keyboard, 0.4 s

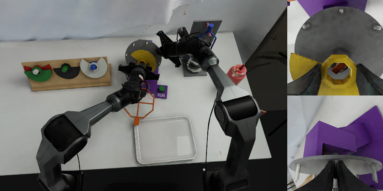R 63 686 527, -53 70 47, 52 71 -47, 5. L -14 707 466, 13 53 84, -97 -11 22, 42. Camera 871, -1 91 42, 100 1 0

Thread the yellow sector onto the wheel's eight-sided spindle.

R> x5 L> d1 x12
